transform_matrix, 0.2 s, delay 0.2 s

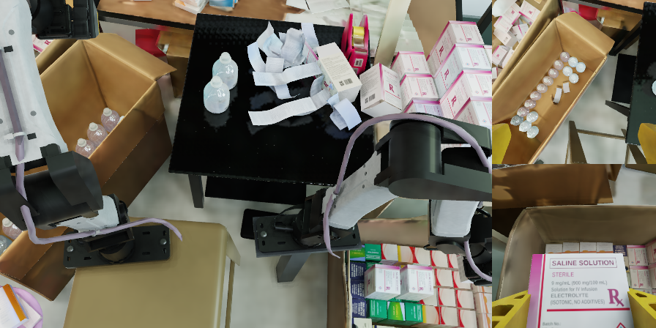R -79 -557 4, -10 -70 -71, -99 13 2, 60. L 279 231 321, 48 1 -88, 0 -100 -1, 94. Camera -248 -9 895, 42 -7 -91, -9 -100 4
right matrix: -0.078 -0.992 -0.104 -0.079 -0.701 0.129 -0.701 -0.557 0.709 0.018 -0.705 0.004; gripper: 0.060
left matrix: 0.876 0.002 0.483 0.279 -0.002 -1.000 0.007 0.231 0.483 -0.007 -0.876 0.321; gripper: 0.094

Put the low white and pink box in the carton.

right matrix: -0.074 -0.988 -0.133 -0.096 -0.653 0.149 -0.742 -0.595 0.753 0.032 -0.657 -0.027; gripper: 0.053
left matrix: 0.876 0.002 0.483 0.280 -0.002 -1.000 0.007 0.231 0.483 -0.007 -0.876 0.321
